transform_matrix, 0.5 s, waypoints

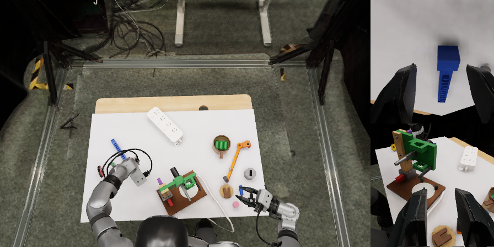R 193 -239 219, 44 86 -24, 89 -45 0, 27. L 344 196 67, 26 15 -95, -57 82 -3, 50. Camera 65 -42 1196, 38 0 -92, -3 -100 -1
right matrix: 0.109 0.891 0.441 0.193 0.214 -0.454 0.865 -0.239 0.971 0.000 -0.240 0.219; gripper: 0.027
left matrix: -0.780 -0.568 0.263 0.344 -0.548 0.823 0.151 0.196 -0.302 -0.026 -0.953 0.067; gripper: 0.050

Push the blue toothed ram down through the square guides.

right matrix: 0.109 0.891 0.440 0.193 0.214 -0.453 0.865 -0.239 0.971 0.000 -0.240 0.219; gripper: 0.028
left matrix: -0.777 -0.575 0.256 0.342 -0.546 0.818 0.180 0.205 -0.314 0.000 -0.950 0.066
